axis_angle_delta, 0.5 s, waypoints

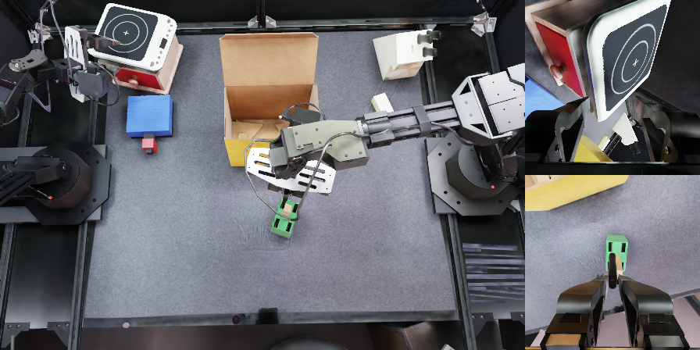R -73 -36 201, -2 -1 -100, -30 -95 1, 9. L 255 333 161, 53 -61 -59, 63 -18 75, 52. Camera -285 9 1010, 29 0 -96, -2 -100 -1

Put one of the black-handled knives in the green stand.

right position: -0.6 0.5 -0.2; rotation: 0.43 0.82 -0.37 1.0; gripper: 0.0
left position: 0.0 0.0 0.0; rotation: -0.62 0.27 -0.74 0.1; gripper: 5.3
